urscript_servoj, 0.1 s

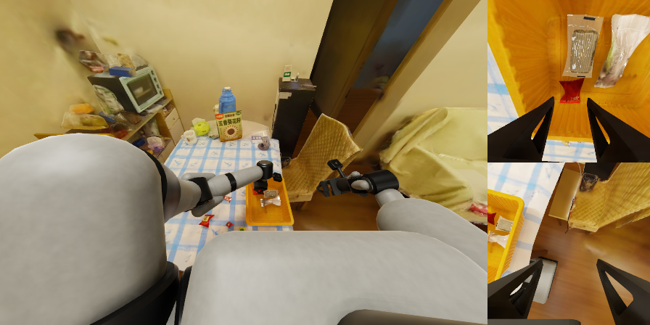R joints 26 45 26 -138 25 73 -25, 429 -331 148, 48 13 -87, 26 -97 0, 89. L joints -29 5 -61 -75 -38 56 -65, 485 -23 52, 0 -2 -100, -100 -4 0, 53. Torso joints 686. Base. Camera 66 61 690, 69 0 -72, 0 -100 0
servoj([0.4500, 0.7889, 0.4616, -2.4137, 0.4446, 1.2818, -0.4320]) # right
rq_move(2) # right
servoj([-0.5114, 0.0869, -1.0640, -1.3089, -0.6695, 0.9771, -1.1429]) # left
rq_move(104) # left
set_torso([0.686])
set_base([0.000, 0.000, 0.0000])

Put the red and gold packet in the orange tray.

servoj([-0.5496, 0.1504, -1.0635, -1.5020, -0.6175, 1.2132, -1.1729]) # left
rq_move(105) # left
set_base([0.000, 0.000, -0.0006])
